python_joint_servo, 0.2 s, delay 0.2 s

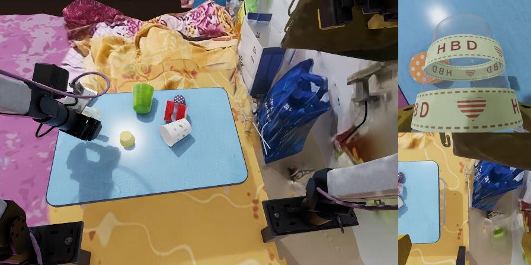R joints -13 76 98 -84 -7 -11, 271 -351 411, 47 2 -88, 1 -100 -2, 94. L joints -10 100 37 -3 0 19, 323 254 69, 40 -7 -91, -46 -88 -14, 71. Camera -101 -4 662, 52 -11 -84, -12 -99 6
right.servo_j([-0.220, 1.334, 1.718, -1.474, -0.121, -0.190])
right.gripper.move(0.094)
left.servo_j([-0.177, 1.739, 0.647, -0.057, -0.008, 0.330])
left.gripper.move(0.071)

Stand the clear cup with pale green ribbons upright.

left.servo_j([-0.184, 1.714, 0.722, -0.292, -0.057, 0.442])
left.gripper.move(0.069)
